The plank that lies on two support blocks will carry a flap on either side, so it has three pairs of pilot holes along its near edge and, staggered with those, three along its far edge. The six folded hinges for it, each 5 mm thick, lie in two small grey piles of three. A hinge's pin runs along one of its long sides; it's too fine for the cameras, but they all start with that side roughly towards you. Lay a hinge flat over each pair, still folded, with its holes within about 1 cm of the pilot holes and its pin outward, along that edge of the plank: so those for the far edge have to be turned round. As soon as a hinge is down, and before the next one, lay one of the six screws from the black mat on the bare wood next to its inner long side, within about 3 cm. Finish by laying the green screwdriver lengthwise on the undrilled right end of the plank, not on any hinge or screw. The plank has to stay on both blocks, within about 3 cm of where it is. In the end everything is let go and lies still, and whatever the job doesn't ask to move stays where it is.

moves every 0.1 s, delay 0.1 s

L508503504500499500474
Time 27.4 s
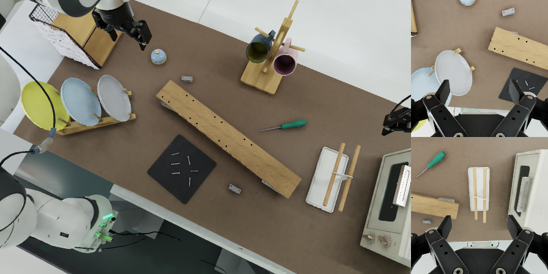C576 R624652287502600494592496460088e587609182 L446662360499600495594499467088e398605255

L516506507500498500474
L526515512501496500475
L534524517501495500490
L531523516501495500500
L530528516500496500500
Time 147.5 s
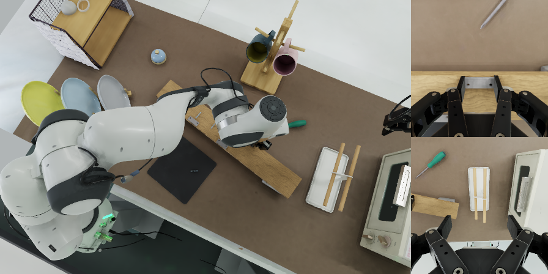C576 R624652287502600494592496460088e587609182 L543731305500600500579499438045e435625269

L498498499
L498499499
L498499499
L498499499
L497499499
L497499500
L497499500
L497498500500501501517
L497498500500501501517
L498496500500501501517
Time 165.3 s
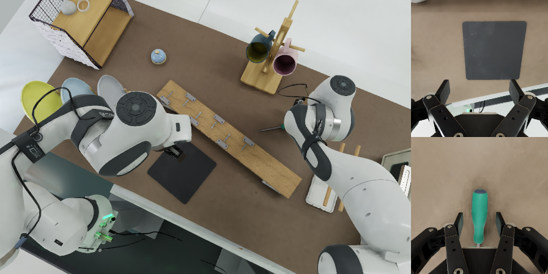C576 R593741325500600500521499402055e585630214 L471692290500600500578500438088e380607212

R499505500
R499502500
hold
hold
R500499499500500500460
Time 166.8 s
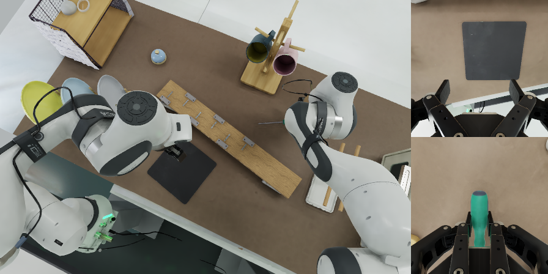C576 R592734326501600501503501400026e584628212 L472692290500600500578500438088e381607212

R483456442499516502490
R483464438499515502490
R487477449499511502490
R487482449499510501490
R486484448499511501490
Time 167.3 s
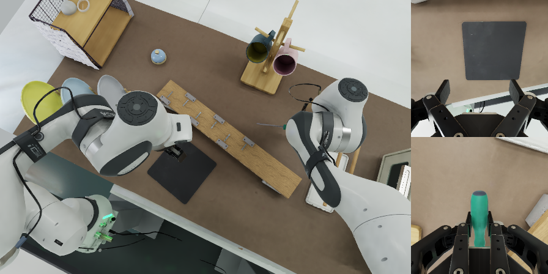C576 R587720313501600500484500401026e580616198 L472692290500600500578500437088e381607212

R484484445500513501490
R487486455500510501490
R486486452501510501490
R485487449501511501490
R483489444501512501490
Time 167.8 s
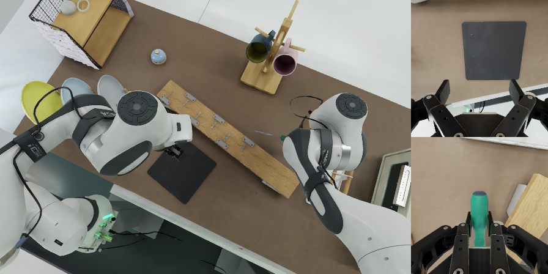C576 R583717300501600498471499404026e579610187 L472692290500600500578500437088e381607212

R486490453502509501490
R485491451502511501490
R484493449502513501490
R486494454501512501490
R484496452502514501490
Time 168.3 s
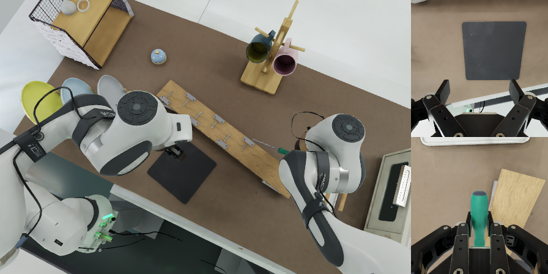C576 R578716285501600498456499410026e577605174 L472692290500600500578500437088e381607212

R483498451502516501490
R484502454502516501490
R486506456502515501490
R490510467502510501490
R494513477502506501490
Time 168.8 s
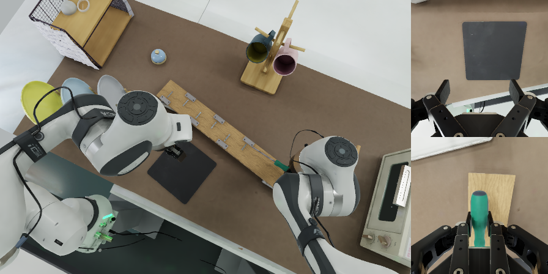C576 R574718273501600498440499420026e576604165 L472692290500600500578500437088e381607212

R496510485501503501490
R497509489
R497508491
R497506493
R497508494
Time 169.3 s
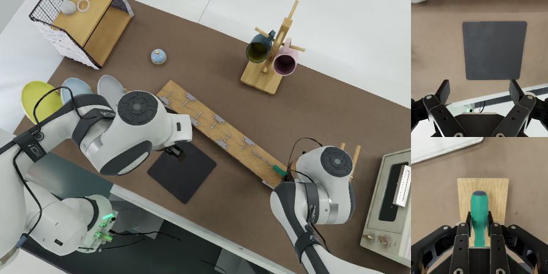C576 R574722270501600499438500421026e576603163 L472692290500600500578500437088e381607212

R497509495
R497508495
R497508495
R497508496
R497508496
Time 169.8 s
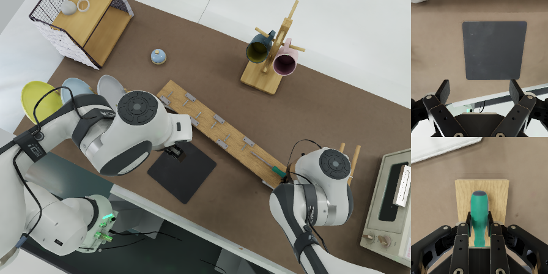C576 R574724270501600499438500421026e576603164 L472692290500600500578500437088e381607212

R497508496
R497506496
R497504496
R497503497
R497502497
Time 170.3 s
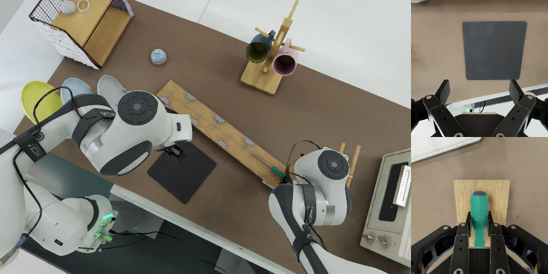C576 R574726270501600499438500421026e576604164 L472692290500600500578500437088e381607212

R497502497
R498502497
R499501497
R501500498
hold
hold
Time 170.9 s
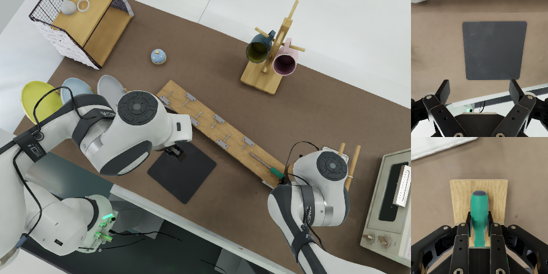C576 R573727269500600499438499422026e576604164 L472692290500600500578500437088e381607212

hold
R499498499
R499498499
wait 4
R500498499501499500529
R500497499501499500529
R500496499501499500529
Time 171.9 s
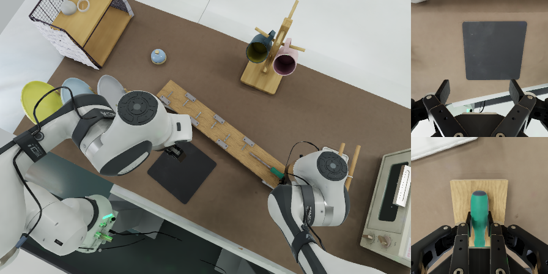C576 R573727269500600499438499422029e575604164 L472692290500600500578500437088e381607212

R500494498500499500523
R501489497500499500511
R501484497
R503473495
R504464495
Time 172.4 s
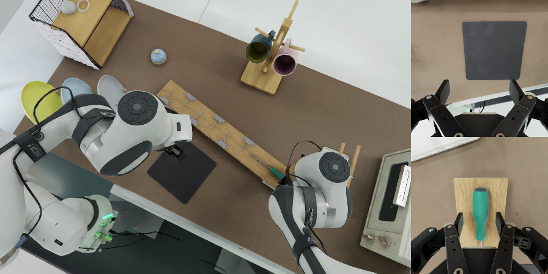C576 R573723270500600501438501422055e575603161 L472692290500600500578500437088e381607212

R510451494498499500532
R515443493498499500532
R520444492499499501532
R523449492499499501521
R523461492499499501509
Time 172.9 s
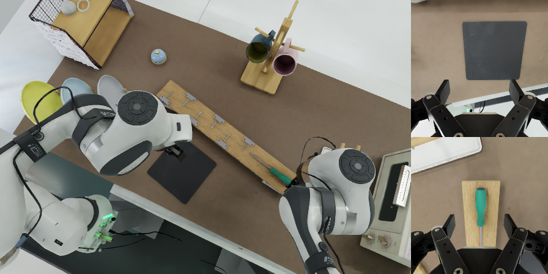C576 R577703267500600501438501422088e575603151 L472692290500600500578500437088e381607212

R521472493
R514485496
R509493498
R505499499
R504500500
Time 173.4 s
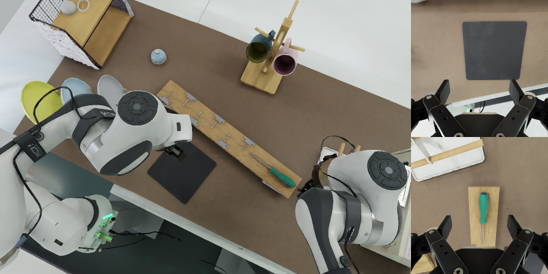C576 R581696265500600502438502422087e575603146 L472692290500600500578500437088e381607212

R504500500
R504500500
R504500501
R503500502
R502501503
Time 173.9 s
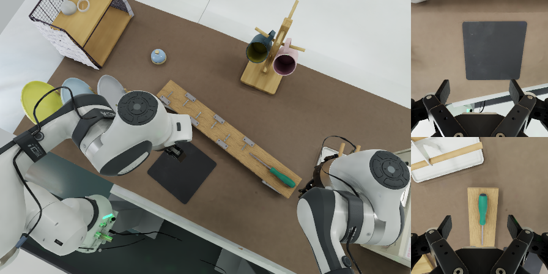C576 R582696265500600501438500421087e575603146 L472692290500600500578500437088e381607212

R500502503
R500503503
R500503503
R500503503
R500502502
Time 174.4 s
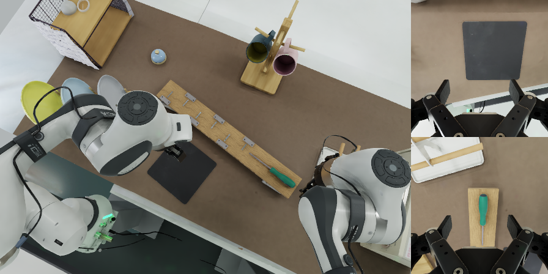C576 R582696265500600500438500421087e575603147 L472692290500600500578500438088e381607212

hold
hold
hold
hold
hold
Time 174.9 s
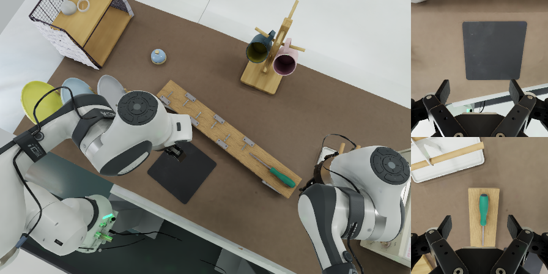C576 R582696266500600500439499421087e575603148 L472692290500600500578500438088e381607212

hold
hold
hold
hold
hold
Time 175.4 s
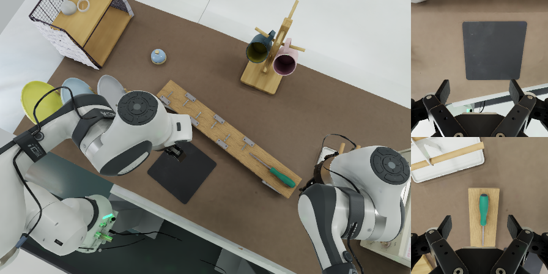C576 R582696266500600500439499421087e575603148 L472692290500600500578500438088e381607212

hold
hold
hold
hold
hold
